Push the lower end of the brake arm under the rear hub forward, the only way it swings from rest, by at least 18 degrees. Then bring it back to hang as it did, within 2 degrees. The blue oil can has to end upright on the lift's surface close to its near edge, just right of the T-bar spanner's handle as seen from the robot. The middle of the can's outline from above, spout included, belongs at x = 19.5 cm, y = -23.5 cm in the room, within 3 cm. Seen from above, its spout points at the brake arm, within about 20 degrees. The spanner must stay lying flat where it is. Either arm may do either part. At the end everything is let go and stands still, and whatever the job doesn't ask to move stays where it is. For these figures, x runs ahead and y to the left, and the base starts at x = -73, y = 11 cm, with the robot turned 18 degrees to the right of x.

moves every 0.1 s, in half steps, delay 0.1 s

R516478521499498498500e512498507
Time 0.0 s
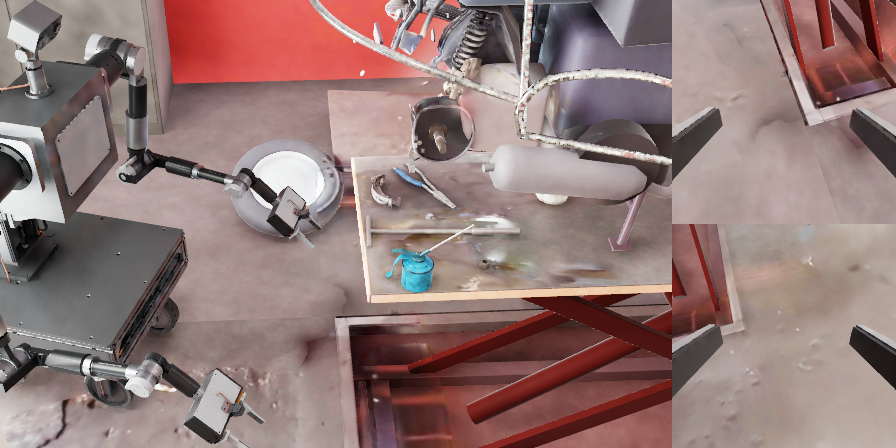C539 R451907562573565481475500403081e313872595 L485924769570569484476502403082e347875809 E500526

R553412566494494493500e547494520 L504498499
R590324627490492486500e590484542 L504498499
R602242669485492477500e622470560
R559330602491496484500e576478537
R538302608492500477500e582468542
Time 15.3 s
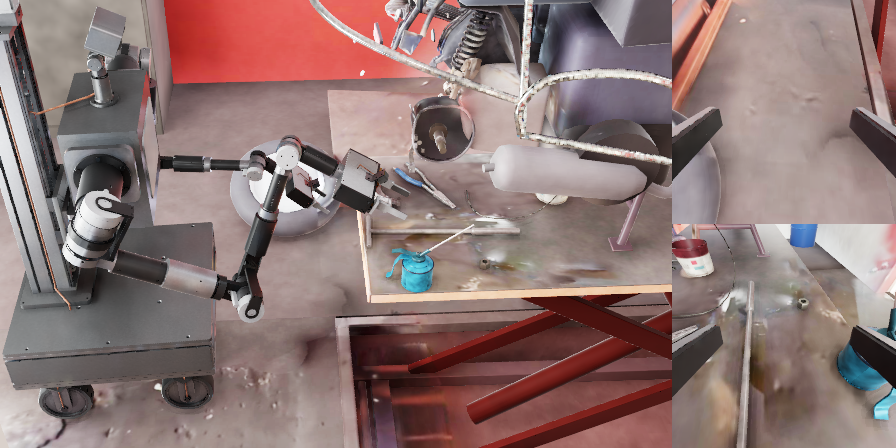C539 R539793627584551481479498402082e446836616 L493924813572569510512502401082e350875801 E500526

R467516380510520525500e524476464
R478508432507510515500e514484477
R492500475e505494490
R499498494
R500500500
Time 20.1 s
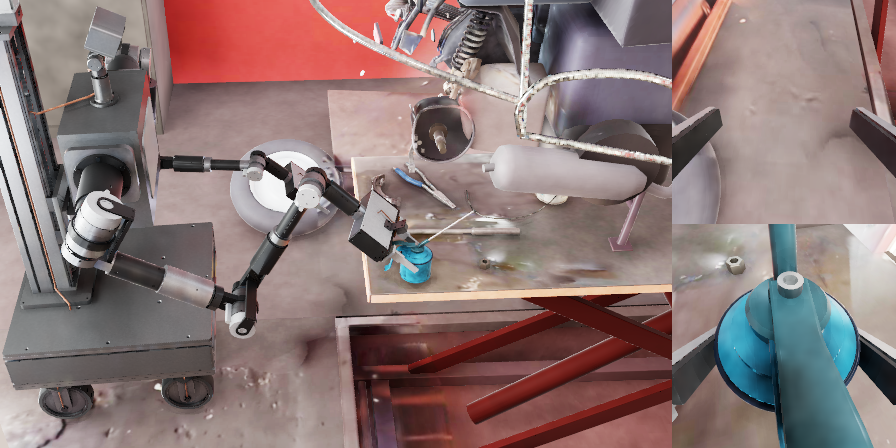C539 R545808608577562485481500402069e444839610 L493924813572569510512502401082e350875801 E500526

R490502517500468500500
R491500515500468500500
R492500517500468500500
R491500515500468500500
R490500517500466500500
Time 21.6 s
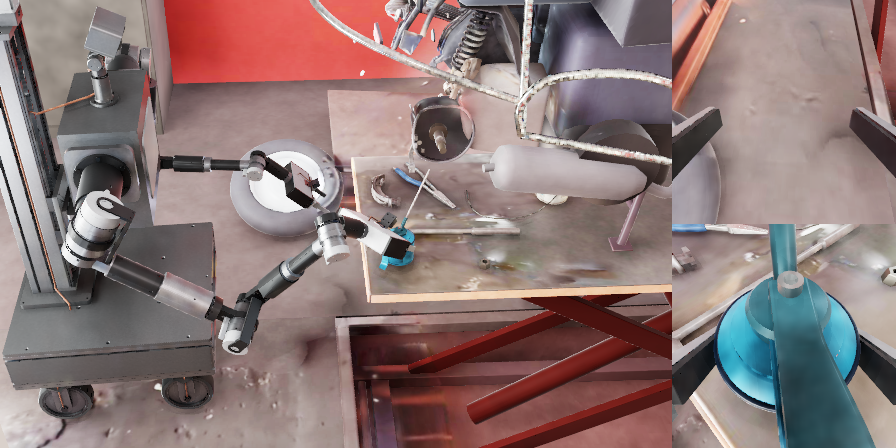C539 R536809625552562558574500433069e448835597 L493924813572569510512502401082e350875801 E500526

R493504513500466500500
R495514508500472500500
R498522504500478500500
R498518504500486500500
R500510500
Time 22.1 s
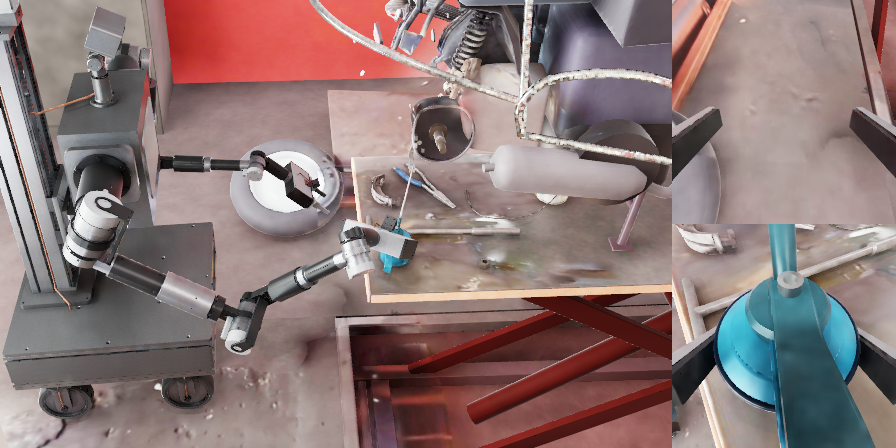C539 R535812628538562569588500452069e450832594 L493924813572569510512502401082e350875801 E500526

R500510500
R500508500
R500506500
R500504500500498500514
R500502500500498500513
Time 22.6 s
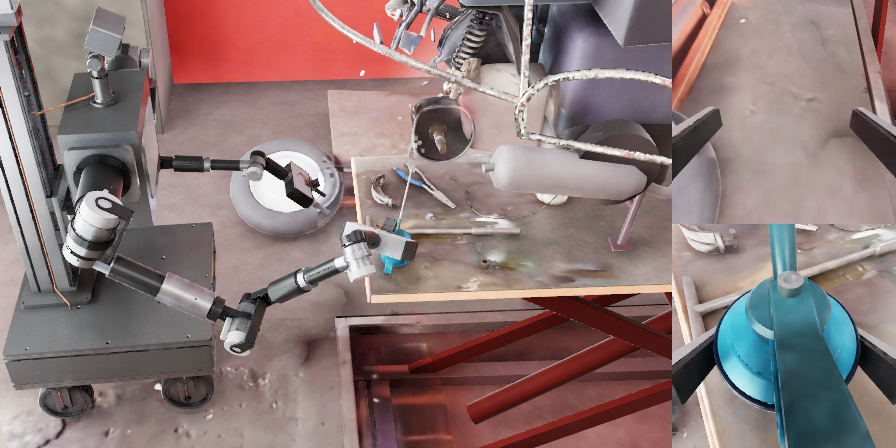C539 R535813628537561570589499453078e450832593 L493924813572569510512502401082e350875801 E500526

hold
hold
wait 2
R495492491
R492486483
R492484481
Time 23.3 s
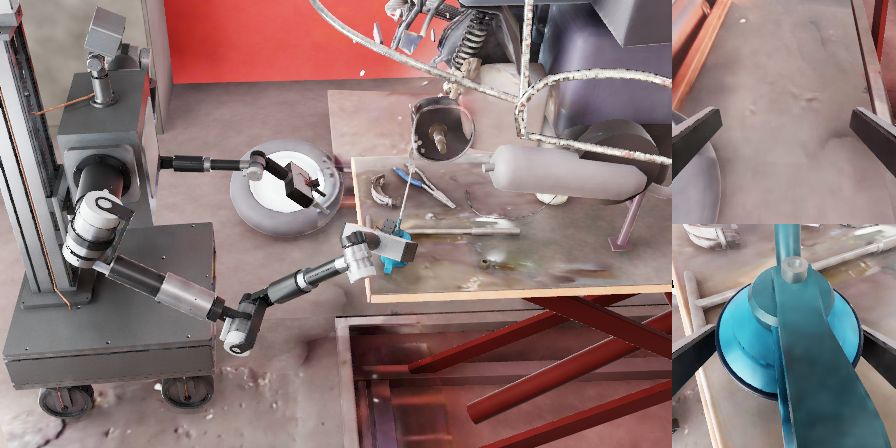C539 R534813627536562570589500454082e450832593 L493924813572569510512502401082e350875801 E500526

R490482481
R490482481
R492484481e502494478
R492484481e502494478
R490484479
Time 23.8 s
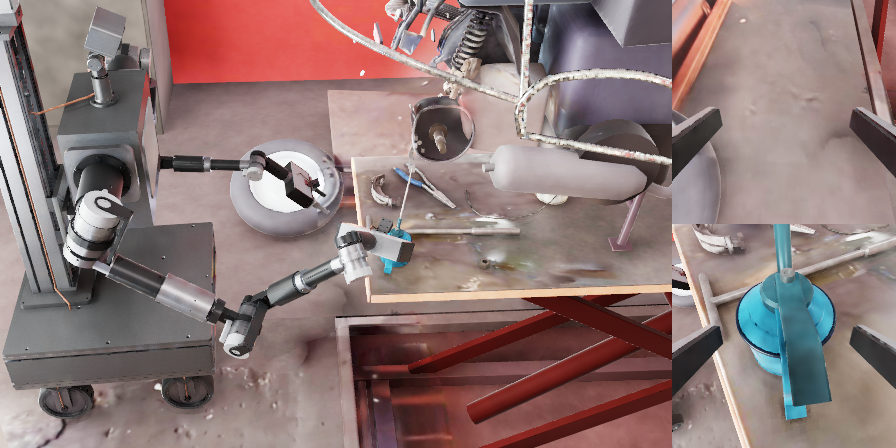C539 R531808621537561570589500454082e451830589 L493924813572569510512502401082e350875801 E500526

R490482481
R492482481
R492482481
R490482481
R490484481
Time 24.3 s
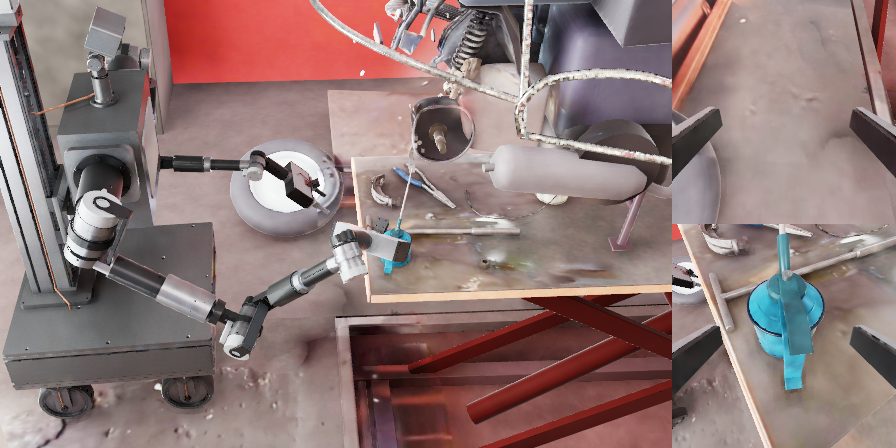C539 R528803616536562570589500454082e452828586 L493924813572569510512502401082e350875801 E500526

R494486483
R499494492
hold
hold
hold
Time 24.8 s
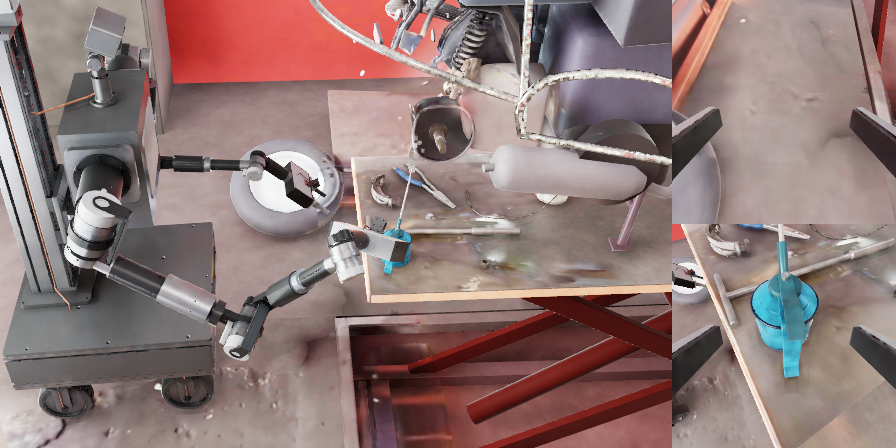C539 R527801614537562570589500454082e453827584 L493924813572569510512502401082e350875801 E500526

hold
hold
hold
hold
hold
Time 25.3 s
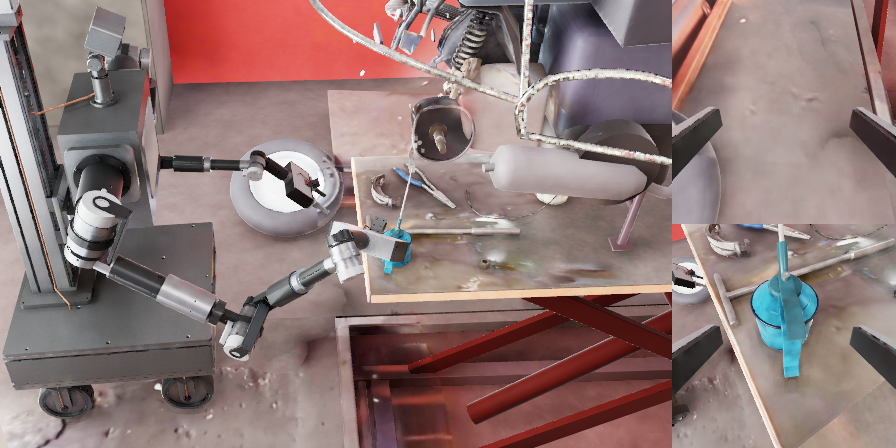C539 R527801614537562570589500454082e453827584 L493924813572569510512502401082e350875801 E500526

hold
hold
hold
hold
hold
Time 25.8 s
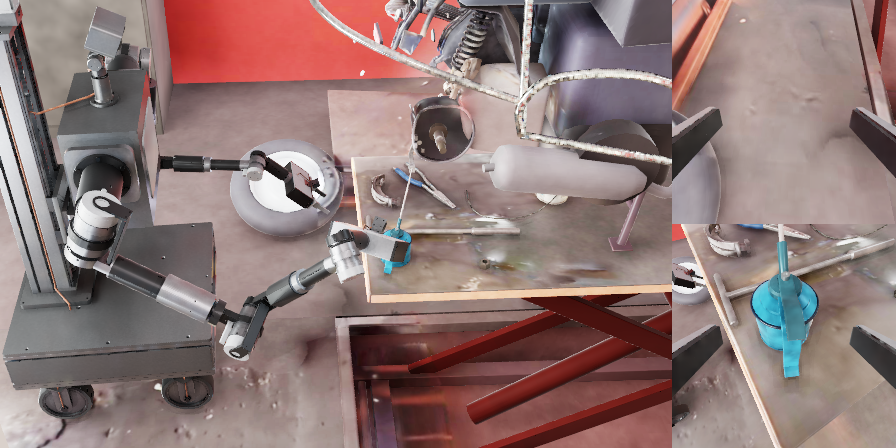C539 R527801614537562570589500454082e453827584 L493924813572569510512502401082e350875801 E500526

done
